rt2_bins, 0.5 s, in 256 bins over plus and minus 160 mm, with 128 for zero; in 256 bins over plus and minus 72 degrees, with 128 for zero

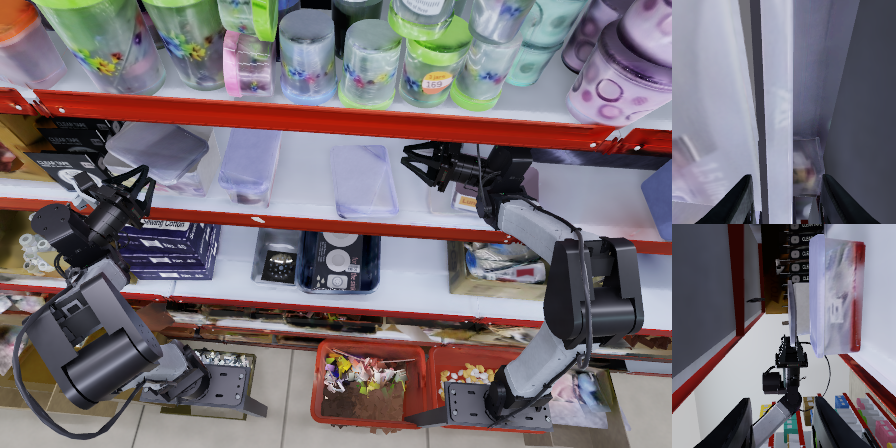R 423 -92 149, 24 97 -1, -1 -1 -100, 31. L 346 427 123, 94 -35 0, 0 0 100, 33. Camera -81 37 743, 49 1 -87, 6 -100 3

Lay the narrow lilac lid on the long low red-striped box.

0 127 128 128 128 128 129 173 128 128 128 128 128 128 251
